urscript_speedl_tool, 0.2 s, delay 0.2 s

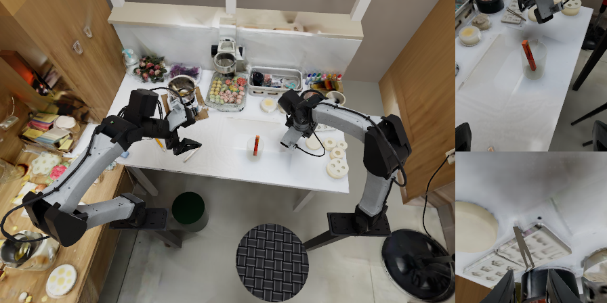R 276 850 538, 22 92 33, -81 -1 59, 25. L -118 668 413, 79 58 22, 27 0 -96, 87. Camera 933, -2 89 46, 100 2 0

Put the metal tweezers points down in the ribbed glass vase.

speedl(in_tool([-0.021, -0.012, 0.015, 0.04, 0.06, 0.06]), a=5) # right
rq_move(192) # right
speedl(in_tool([0.000, 0.000, 0.000, 0.00, 0.00, 0.00]), a=5) # left
rq_move(27) # left
